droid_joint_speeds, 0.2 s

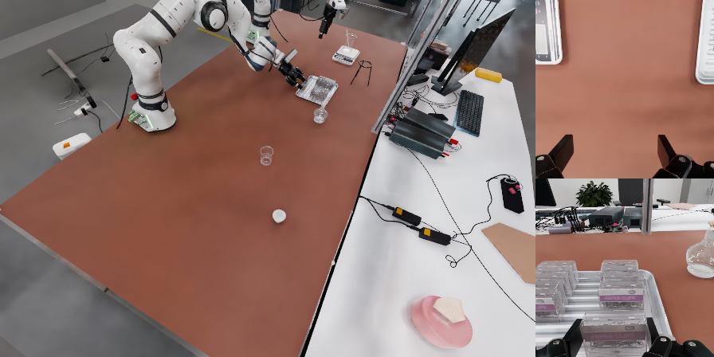R joints 67 60 -5 -76 -84 127 129, 507 112 51, 90 -2 -43, -2 -100 0, 67. L joints -137 5 129 -136 -7 129 -1, 466 465 184, -7 -3 -100, -2 -100 3, 89. Camera 860 -1152 860, -22 55 -81, 89 46 7

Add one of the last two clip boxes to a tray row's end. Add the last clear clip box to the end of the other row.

[-0.01, 0.00, 0.01, 0.00, -0.01, -0.01, 0.00, 0.69, -0.12, -0.02, 0.13, 0.02, 0.02, 0.00, -0.02, 0.01]
